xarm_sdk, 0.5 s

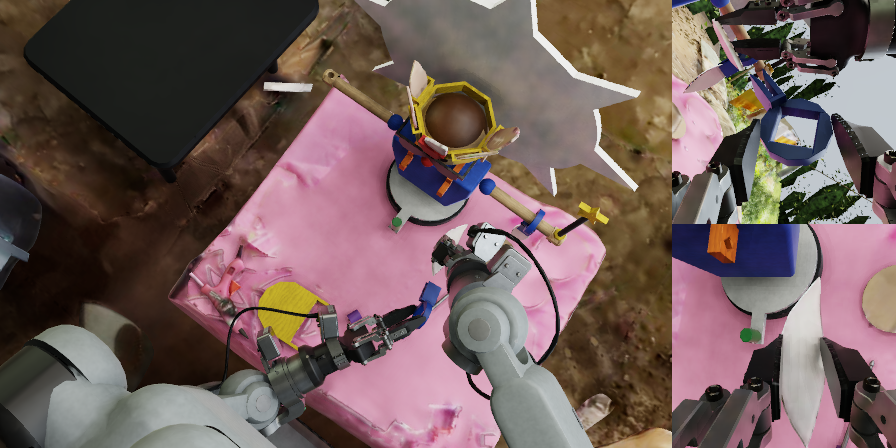R 479 23 165, 40 33 -86, 15 -94 -29, 27. L 350 -5 176, 89 -43 13, -29 -35 89, 46. Camera 158 -1 1275, 20 16 -97, 64 -77 0
right.set_servo_cartesian([479.2, 23.0, 165.4, -161.2, -25.0, 0.6])
right.set_gripper_position(228)
left.set_servo_cartesian([349.8, -4.6, 175.7, 82.0, -25.9, 67.7])
left.set_gripper_position(386)

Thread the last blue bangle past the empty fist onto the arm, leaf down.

right.set_servo_cartesian([468.1, 11.9, 165.2, -155.5, -19.0, -3.0])
right.set_gripper_position(0)
left.set_servo_cartesian([350.0, -4.8, 176.2, 81.8, -25.8, 67.8])
left.set_gripper_position(0)
